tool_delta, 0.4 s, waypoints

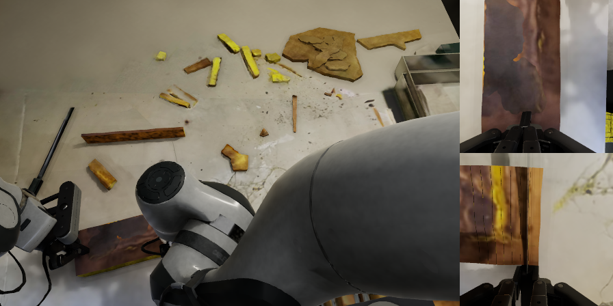R -79 727 92, 4 99 -13, 96 0 29, 17. L -338 714 95, 26 95 -19, 25 -25 -94, 0. Camera 772, 0 90 43, 100 0 0

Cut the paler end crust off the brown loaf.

R500498499500499500483 L499487505500500500501
